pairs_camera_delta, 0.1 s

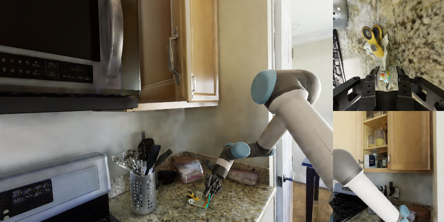R 211 424 851, -56 74 -37, 61 67 42, 29. Camera 497, -3 -100 -4

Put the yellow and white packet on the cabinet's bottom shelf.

position x=-2 y=+2 z=-4 rotation rx=-0.2 ry=-0.3 rz=+0.0 grip=-1
